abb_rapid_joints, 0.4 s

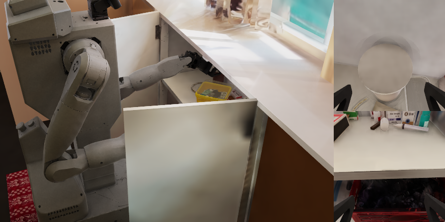R joints 31 -3 -3 125 -5 -26 0, 444 -252 535, 93 -2 -37, -3 -100 -2, 88. L joints 20 5 -13 -95 30 52 -37, 741 156 637, 83 12 -54, 14 -99 0, 89. Camera -210 -1429 1613, 32 76 -56, 92 -39 0
T_ROB_R: MoveAbsJ [30.7,-3.1,-2.8,125.1,-5.4,-25.7,-0.3], vmax, fine, tool0;
T_ROB_R: g_MoveTo 88.1;
T_ROB_L: MoveAbsJ [19.6,4.6,-13.3,-95.2,30.0,51.6,-36.6], vmax, fine, tool0;
T_ROB_L: g_MoveTo 88.9;

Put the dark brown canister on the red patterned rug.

T_ROB_L: MoveAbsJ [23.7,5.2,-13.2,-86.2,30.7,50.6,-35.4], vmax, fine, tool0;
T_ROB_L: g_MoveTo 75.9;
